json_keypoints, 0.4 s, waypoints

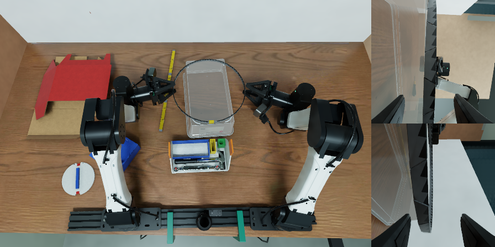R 449 -166 116, 37 93 1, -1 -1 100, 48. L 464 115 107, 25 -97 -1, 3 0 100, 48. Camera 32 53 820, 37 2 -93, 0 -100 -2
{"right": {"points": [404.8, -277.6, 115.4, 449.0, -165.7, 82.7, 448.5, -166.1, 150.3]}, "left": {"points": [434.9, 231.1, 107.4, 465.6, 114.9, 140.5, 463.3, 114.7, 73.0]}}

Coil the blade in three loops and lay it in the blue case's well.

{"right": {"points": [405.3, -276.5, 111.5, 448.4, -164.2, 78.5, 448.4, -164.7, 146.3]}, "left": {"points": [438.5, 226.4, 111.6, 466.0, 109.4, 145.1, 466.0, 109.7, 77.0]}}
